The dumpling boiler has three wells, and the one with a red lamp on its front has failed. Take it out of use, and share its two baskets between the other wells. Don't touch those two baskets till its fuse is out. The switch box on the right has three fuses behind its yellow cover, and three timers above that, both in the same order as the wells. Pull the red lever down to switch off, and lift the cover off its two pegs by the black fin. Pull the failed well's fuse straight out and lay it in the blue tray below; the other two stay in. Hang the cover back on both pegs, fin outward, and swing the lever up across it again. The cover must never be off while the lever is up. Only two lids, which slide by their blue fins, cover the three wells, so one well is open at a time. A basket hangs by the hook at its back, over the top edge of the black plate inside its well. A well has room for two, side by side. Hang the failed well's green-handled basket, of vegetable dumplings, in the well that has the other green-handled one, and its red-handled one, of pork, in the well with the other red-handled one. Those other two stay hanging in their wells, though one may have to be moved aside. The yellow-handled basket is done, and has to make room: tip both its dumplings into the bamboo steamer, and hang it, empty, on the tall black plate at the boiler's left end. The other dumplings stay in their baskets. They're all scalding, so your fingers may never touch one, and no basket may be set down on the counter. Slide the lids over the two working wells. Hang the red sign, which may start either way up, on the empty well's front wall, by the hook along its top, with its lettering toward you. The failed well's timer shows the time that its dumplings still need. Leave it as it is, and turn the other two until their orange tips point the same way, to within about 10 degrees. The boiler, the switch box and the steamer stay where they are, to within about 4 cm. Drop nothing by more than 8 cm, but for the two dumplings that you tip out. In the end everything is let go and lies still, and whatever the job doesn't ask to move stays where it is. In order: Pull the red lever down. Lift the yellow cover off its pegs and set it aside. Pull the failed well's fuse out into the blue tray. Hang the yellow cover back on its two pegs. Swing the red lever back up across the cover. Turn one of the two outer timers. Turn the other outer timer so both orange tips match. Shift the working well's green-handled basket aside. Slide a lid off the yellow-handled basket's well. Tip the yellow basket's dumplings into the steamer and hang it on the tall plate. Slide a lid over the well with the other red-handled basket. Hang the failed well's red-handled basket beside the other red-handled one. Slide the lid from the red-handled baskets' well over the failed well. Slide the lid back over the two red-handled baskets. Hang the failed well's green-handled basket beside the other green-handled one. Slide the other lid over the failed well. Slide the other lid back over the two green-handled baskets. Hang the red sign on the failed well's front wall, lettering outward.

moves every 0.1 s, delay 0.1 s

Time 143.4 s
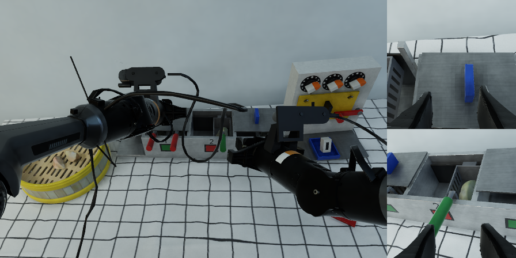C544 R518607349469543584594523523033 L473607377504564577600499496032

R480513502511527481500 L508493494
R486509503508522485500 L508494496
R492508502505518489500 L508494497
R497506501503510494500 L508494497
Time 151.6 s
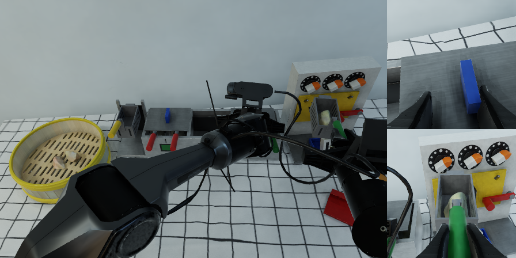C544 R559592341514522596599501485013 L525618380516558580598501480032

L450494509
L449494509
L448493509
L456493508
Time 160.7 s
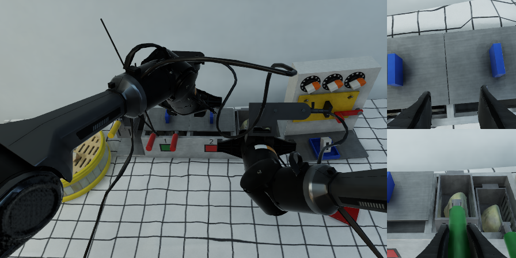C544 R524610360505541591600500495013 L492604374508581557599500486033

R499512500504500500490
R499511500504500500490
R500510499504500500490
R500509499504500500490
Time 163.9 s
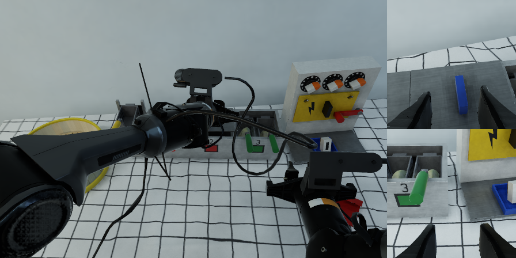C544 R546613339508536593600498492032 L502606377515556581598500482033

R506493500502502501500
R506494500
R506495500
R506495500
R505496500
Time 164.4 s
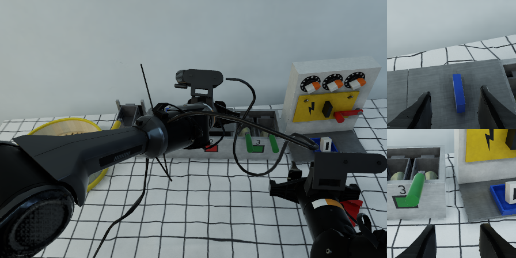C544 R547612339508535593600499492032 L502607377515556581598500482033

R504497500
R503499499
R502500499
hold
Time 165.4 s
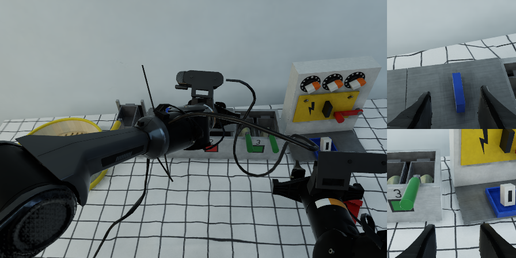C544 R548611339509534594600499490032 L503609378515557581598500482033

L520521516
L531509510
L540500503
L547496498
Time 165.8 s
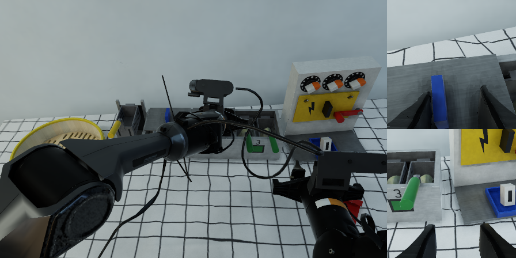C544 R548611339509534594600499490032 L510617383515557581598500482033

L550496495
L549496495
L548497495
L539497496
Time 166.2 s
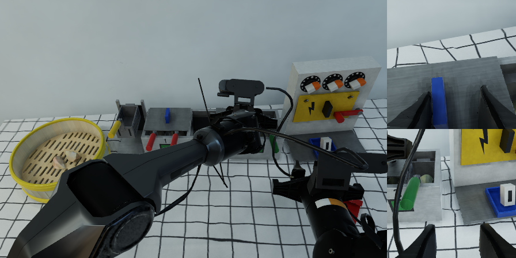C544 R548611339509534594600499490032 L525617382514557581598500483033

L531497496
L517498497
L509498497
L504498498
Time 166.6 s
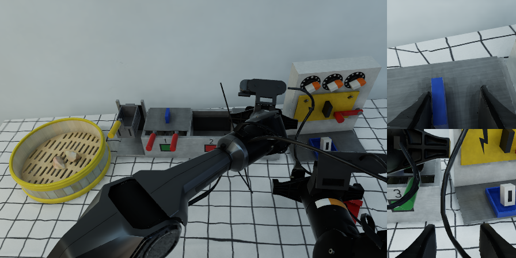C544 R548611339509534594600499490032 L534617382514557581598501482033

L504498498
L504497498
L504497498
L504498498
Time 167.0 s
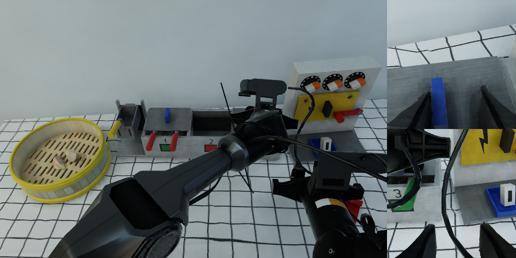C544 R548611339509534594600499490032 L534617382514557581598501483033

L503498498
L503498498
L502498499
L502498499
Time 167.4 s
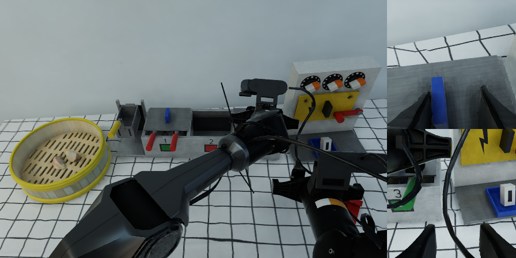C544 R548611339509534594600499490032 L534617382514558581598501482033

L501498499
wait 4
L504499499
L507499499
L507499499
L506499499
L506499499
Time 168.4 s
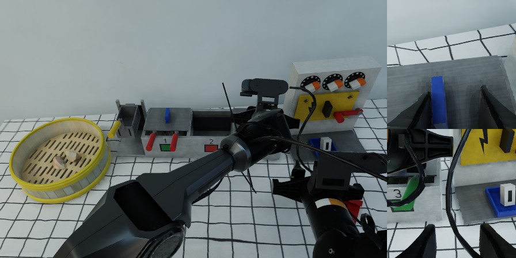C544 R548611339509534594600499490032 L534617381513558580599501484033

L506499499
L506499499
L507499499
L506499499
L506499499
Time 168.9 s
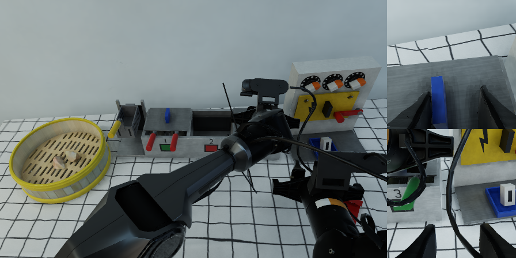C544 R548611339509534594600499490032 L534617381512558580599501484033

L506499499
L505499499
L505499499
L505499499
L505499499
L505499499
L505499499
L504499500
L504499500
L505499499
L504499499
L504499499
L507499499
L511499499
L510499499
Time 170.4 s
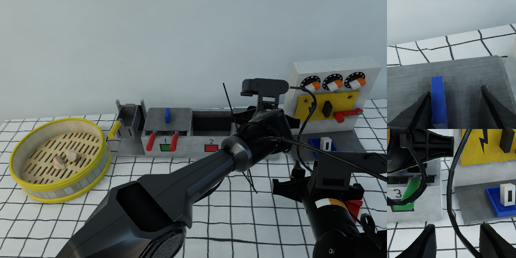C544 R548611339509534594600499490032 L534617382512558581599501484033

L509499497
L508499496500503499500
L509499496500503499500
L508499496500503499500
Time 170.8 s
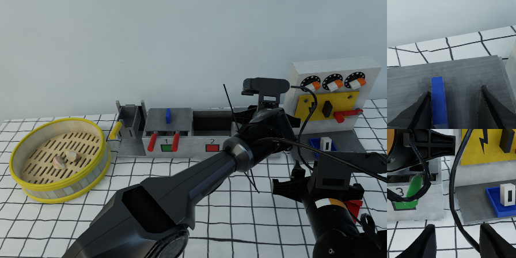C544 R548611339509534594600499490032 L535617382511558581599502485033

L508499496500503498500
L508499496500502498500
L508499496500502498500
L508499496
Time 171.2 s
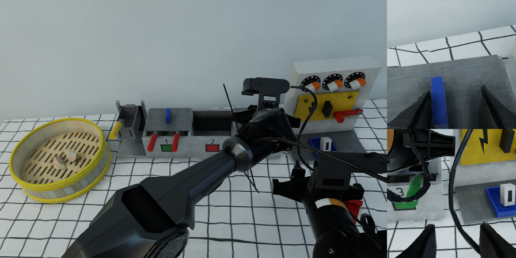C544 R548611339509534594600499490032 L535617382512558581599502484033

L508499496
L509499496
L508499496500502498500
L508499496
R509506500491499513509 L503496496501502498500
R518513500483498526509 L497492497501502497500
R523521498475499533514 L496475482501502497500
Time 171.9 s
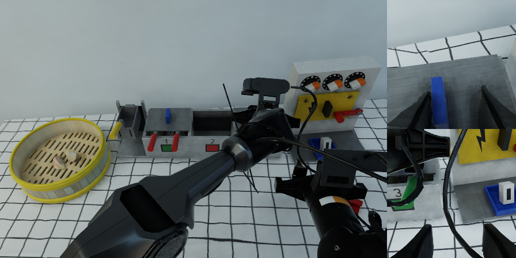C544 R551611339507538592599506490038 L535617382513558581598502483033

R522525496470500533510 L494457467
R522525494466501528514 L476458460495500503500
R522523495464503524510 L457466461491501507500
R522520495461503519514 L430487471487499512508
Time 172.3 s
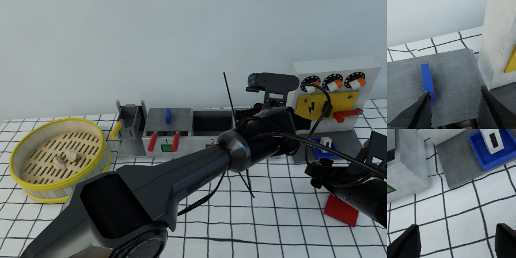C544 R560619339492566574591536478056 L537605370522558578596500473033

R524520494458503514510 L412504479485496514508
R527524491453503507514 L406511482485495514510
R529525489451501502510 L407510480486495512506
R526521489455501497511 L409508478487495510508
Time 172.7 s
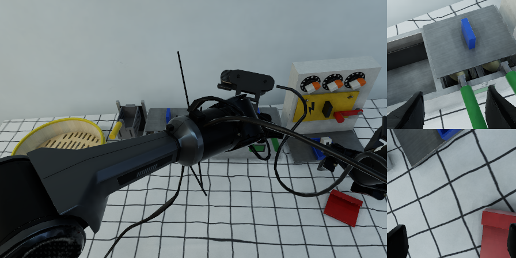C544 R568625339482590539583535457075 L519603359520570569594506467045

R525517489459501493507 L411508476487495509506
R519512490469501493505 L411508475488494507509
R515509491477501494500 L412509474488493506507
R509505493486500497500 L413510472489492505509
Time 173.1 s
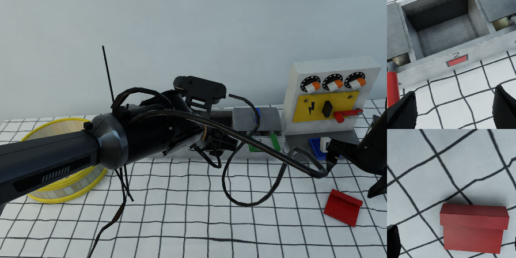C544 R574630338488599500584511447085 L497602350518577561593507464056

R505503495492500498500 L414510471490491504506
R503501496495500499500 L415511469491489503508
R503501497497500499500 L416511467492488502506
R502501497497500500500 L416511466493486501509
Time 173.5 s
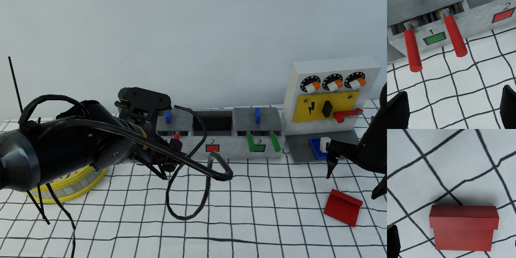C544 R575631337490599494584505446085 L475602341516580557594505467067

R502501497 L418511465494485500507
R502501497 L419511464495483499509
R502501499 L421512462496482499506
L429512464497481499507
